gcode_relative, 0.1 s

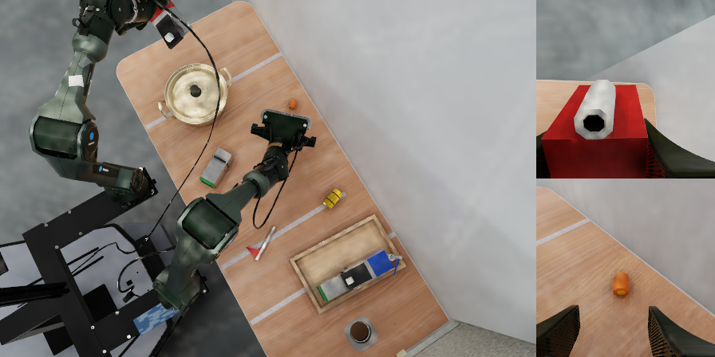R 444 101 56, 55 59 -59, 74 -68 1, 51. L 275 441 244, 47 40 -79, 86 -2 50, 48. Camera 213 -201 1102, 10 18 -98, 87 -49 0

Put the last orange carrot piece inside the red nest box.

T1 G91 G1 X0.3 Y0.2 Z0.3 A0.0 B0.0 C0.0 S51.9
T2 G91 G1 X0.0 Y0.0 Z0.0 A0.0 B0.0 C0.0 S3.2
